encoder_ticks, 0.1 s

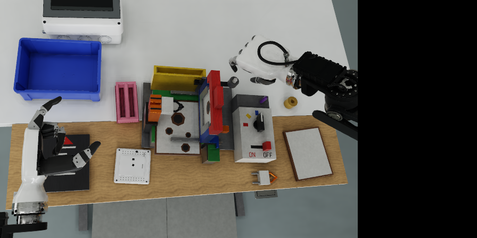R joints 56 -25 22 85 -115 29 -16, 456 -75 151, -26 17 -95, 50 87 1, 38, tips -113 111 152, -125 171 165, -106 114 121, -122 112 104, -143 110 95. L joints 25 35 -59 -97 48 27 -40, 316 287 221, 57 -76 31, 79 62 5, 96, tips 45 84 183, 45 208 189, 52 125 145, 71 129 131, 93 133 126. Camera 153 203 774, 29 -17 -94, -4 -98 17
2685,1768,2302,3019,734,2382,1865,38,-113,111,152,-125,171,165,-106,114,121,-122,112,104,-143,110,95,2331,2450,1373,946,2592,2360,1588,96,45,84,183,45,208,189,52,125,145,71,129,131,93,133,126

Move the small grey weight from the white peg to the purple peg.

2692,1783,2301,3003,735,2386,1864,44,-113,112,152,-125,171,165,-106,114,121,-122,112,104,-143,110,95,2331,2450,1373,946,2592,2360,1588,96,45,84,183,45,208,189,52,125,145,71,129,131,93,133,126
